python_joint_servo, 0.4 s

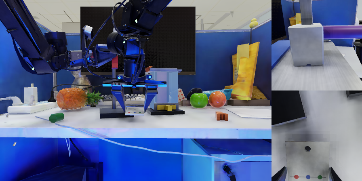R joints 40 128 106 -50 13 39, 410 -11 39, 34 1 -94, -3 -100 -1, 52. L joints -9 134 91 60 69 -15, 524 66 210, 21 -97 12, -98 -21 1, 17. Camera -38 -13 99, 100 0 -2, 0 -100 -1
right.servo_j([0.703, 2.234, 1.846, -0.880, 0.234, 0.687])
right.gripper.move(0.052)
left.servo_j([-0.154, 2.332, 1.595, 1.043, 1.205, -0.269])
left.gripper.move(0.017)

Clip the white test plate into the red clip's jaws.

right.servo_j([0.751, 2.133, 1.601, -0.439, 0.410, 0.607])
right.gripper.move(0.041)
left.gripper.move(0.002)
